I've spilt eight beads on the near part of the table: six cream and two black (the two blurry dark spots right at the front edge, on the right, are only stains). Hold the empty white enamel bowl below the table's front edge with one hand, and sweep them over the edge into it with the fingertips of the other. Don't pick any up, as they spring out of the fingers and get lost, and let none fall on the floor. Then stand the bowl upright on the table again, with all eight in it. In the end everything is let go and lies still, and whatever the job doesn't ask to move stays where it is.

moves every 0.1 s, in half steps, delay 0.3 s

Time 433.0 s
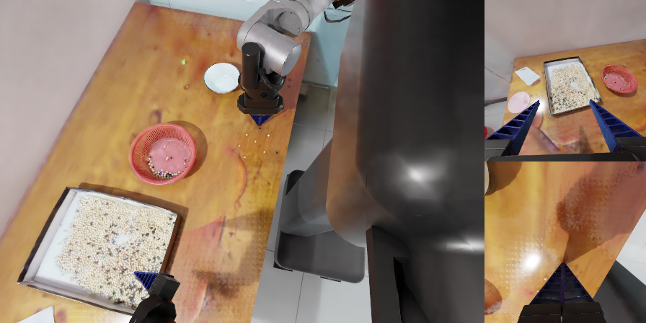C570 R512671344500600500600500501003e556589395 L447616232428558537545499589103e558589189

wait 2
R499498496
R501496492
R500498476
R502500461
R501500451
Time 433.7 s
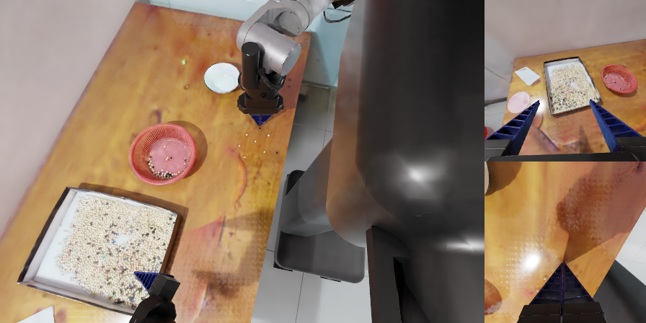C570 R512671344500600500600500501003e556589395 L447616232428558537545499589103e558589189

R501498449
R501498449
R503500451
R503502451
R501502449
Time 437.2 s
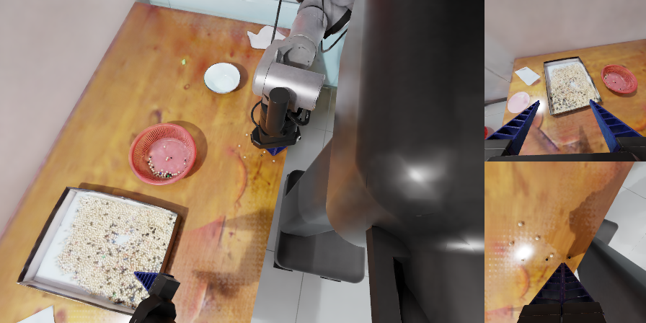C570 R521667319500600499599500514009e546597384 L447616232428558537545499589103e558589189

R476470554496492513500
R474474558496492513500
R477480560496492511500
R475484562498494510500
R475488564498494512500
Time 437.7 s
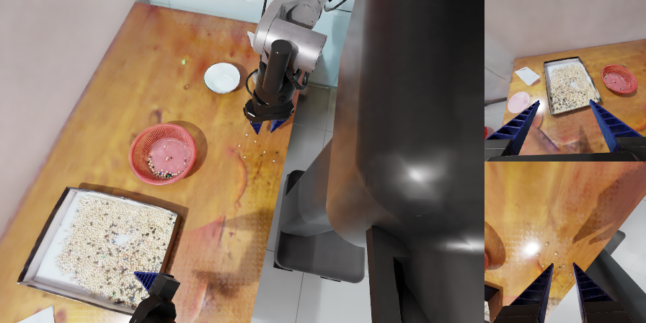C570 R514659333489599495597512521040e550584398 L447616232428558537545499589103e558589189

R477492564496492513500
R482498567498492510500
R482498569498494510500
R482500569498494512500
R484500571498492512500
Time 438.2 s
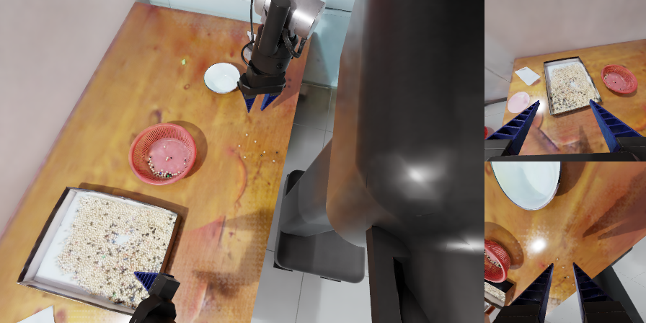C570 R507656349479597490593523528040e558566409 L447616232428558537545499589103e558589189

R488500571498492510500
R487500575498494512500
R491502574498494512500
R495504574498492510500
R496502569498494510500
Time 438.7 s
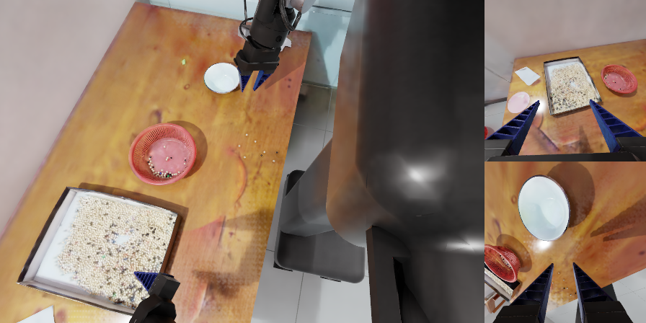C570 R502655365469594484587535534040e564548413 L447616232428558537545499589103e558589189

R493500562499496510500
R497502549499496508500
R498502529
R500502526500500502500
R497498523499498504500
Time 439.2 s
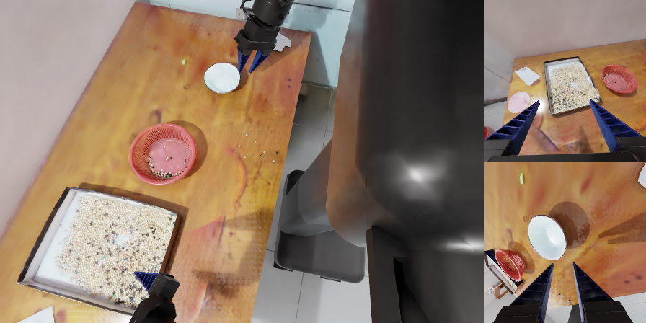C570 R500655381460589479580545539040e565538413 L447616232428558537545499589103e558589189

R498500527
R499502522500500502500
R500500516500498502500
R500502514498498502500
R500502512e516512500
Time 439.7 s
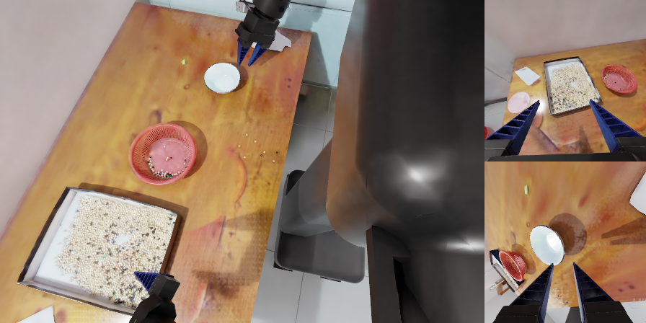C570 R499654387458588478578548540040e565537413 L447616232428558537545499589103e558589189

R500502514500500502500
R502500512
R503502506
hold
hold
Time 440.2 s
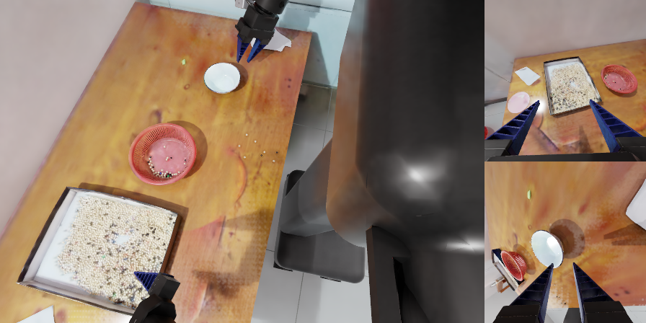C570 R499654390456587477576550542040e568539413 L447616232428558537545499589103e558589189

hold
R490520489
R479540479
R483526480
R484524488
R483530492
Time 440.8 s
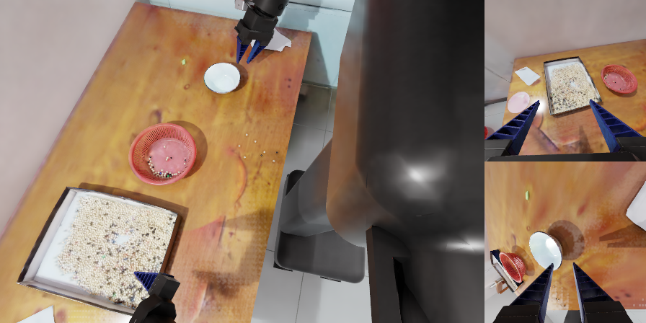C570 R498657389456587477577549541040e567542413 L447616232428558537545499589103e558589189

R487526492
R491516497
R494512499
R498508498498500500460
R500502500498500500460
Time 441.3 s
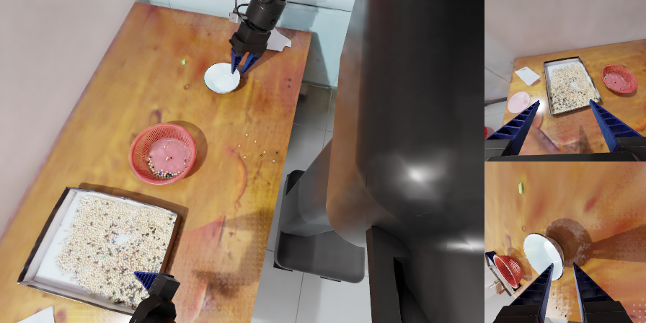C570 R494664386456587477576550541040e565550413 L447616232428558537545499589103e558589189

R500500500500500500474
R500500500500500500494
hold
hold
hold
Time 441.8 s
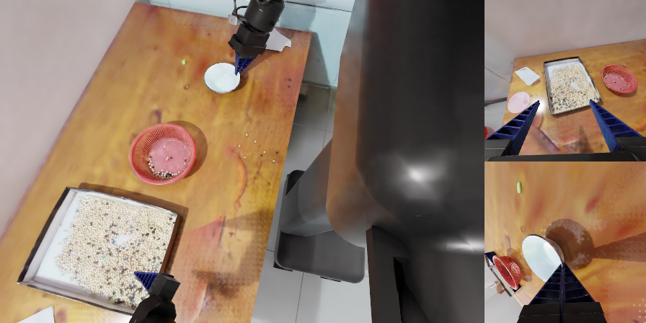C570 R493665386456587476576550541003e564551413 L447616232428558537545499589103e558589189

R500478500
R500456500
R498466500
R498488498
hold
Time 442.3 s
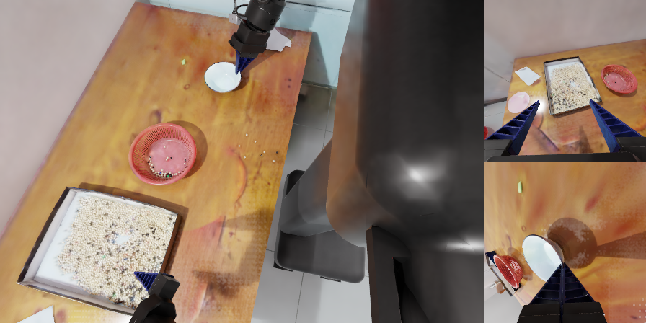C570 R494662386456587476576550541003e565550413 L447616232428558537545499589103e558589189

hold
hold
R509498493 L496502511499498496460
R521498489 L493504521501494494460
R530502485 L491500532501494494460
R528502486 L491502534501494492460
